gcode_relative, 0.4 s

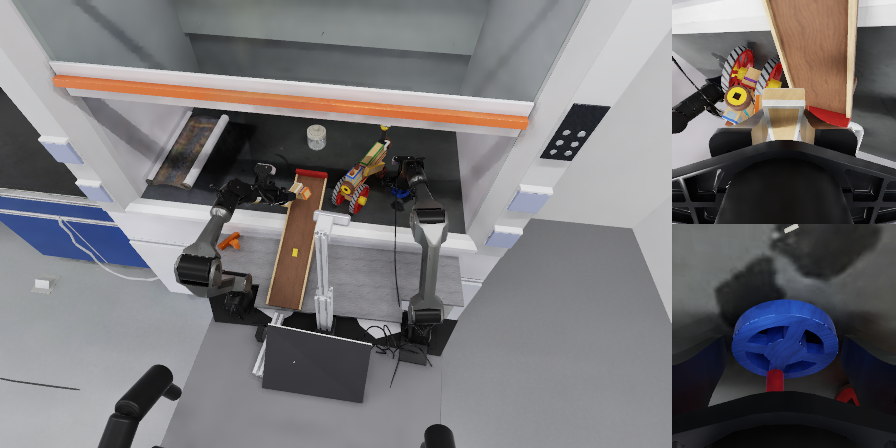R 516 -191 16, 40 8 -91, -18 98 0, 85. L 278 183 172, 57 -53 -62, 36 85 -40, 31. Camera -461 -101 1108, 57 10 -82, 17 -98 1

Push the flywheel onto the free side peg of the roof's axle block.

T1 G91 G1 X-0.4 Y-0.2 Z-0.1 A0.0 B0.0 C0.0 S85.3
T2 G91 G1 X0.0 Y0.0 Z0.0 A0.0 B0.0 C0.0 S16.0
